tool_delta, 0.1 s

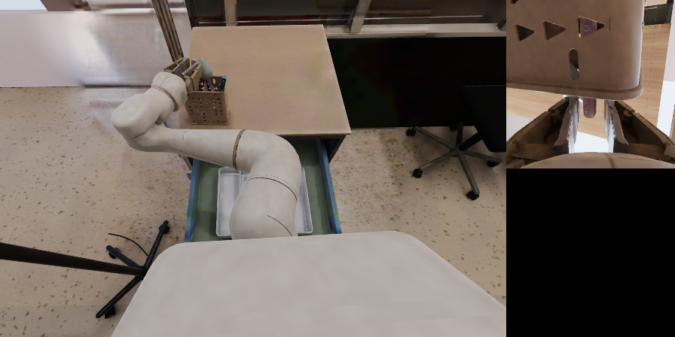R -178 482 593, 38 5 92, -92 -4 38, 26. Camera 1454, 0 89 46, 100 0 0

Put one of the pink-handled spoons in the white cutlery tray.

R500499505500500500474
